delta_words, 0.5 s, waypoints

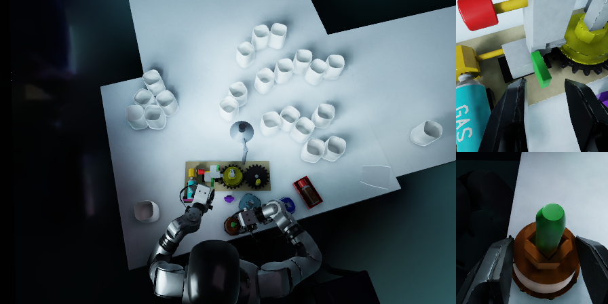R 21 1097 92, -81 51 -29, -33 1 95, 49. L -78 1081 226, 28 57 77, 94 -1 -34, 30. Camera 1150, 0 94 33, 100 0 0

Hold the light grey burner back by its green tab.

R right 21 up 41 away 21 cw 5 tipright 1 open 1 L right 1 ccw 1 tipleft 1 close 1
